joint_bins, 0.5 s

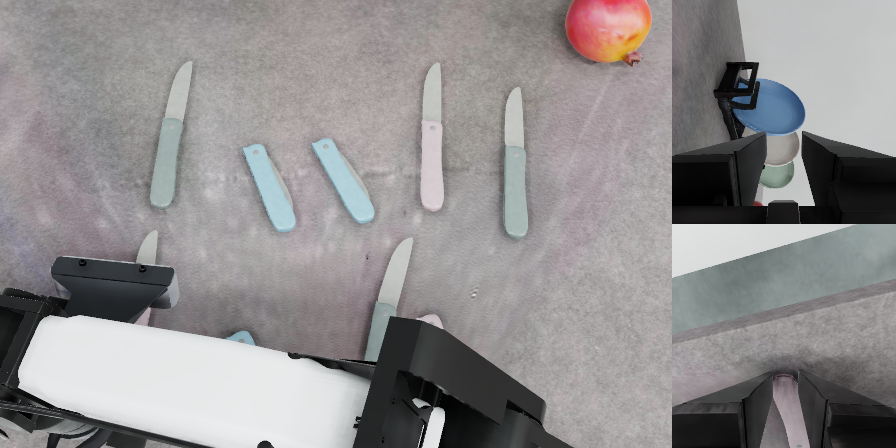R joints 73 140 116 -67 9 87, 163 142 14, 15 -5 -99, 25 97 -1, 19. L joints 17 98 14 84 38 91, 364 297 142, 93 -37 0, 0 0 100, 26. Camera 2 -15 723, 41 -2 -91, -1 -100 2

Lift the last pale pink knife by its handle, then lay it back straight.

128 128 128 128 128 128 97 127 128 128 128 127 128 72
